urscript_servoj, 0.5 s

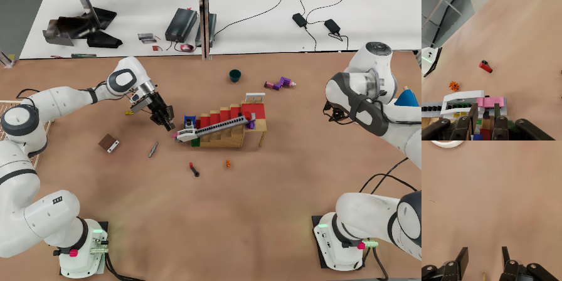R joints -12 -26 16 -144 8 119 82, 403 -483 286, 0 0 -100, -99 -12 1, 48. L joints 32 84 -74 -91 27 100 154, 461 173 106, -67 -49 -56, -1 76 -65, 25. Camera -157 -10 1206, 44 0 -90, -2 -100 -1
servoj([-0.2058, -0.4518, 0.2789, -2.5187, 0.1431, 2.0782, 1.4324]) # right
rq_move(115) # right
servoj([0.5594, 1.4599, -1.2917, -1.5847, 0.4758, 1.7484, 2.6827]) # left
rq_move(182) # left

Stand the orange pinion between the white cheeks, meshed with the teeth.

rq_move(117) # right
servoj([0.5531, 1.4653, -1.3178, -1.5423, 0.4665, 1.7061, 2.6844]) # left
rq_move(181) # left
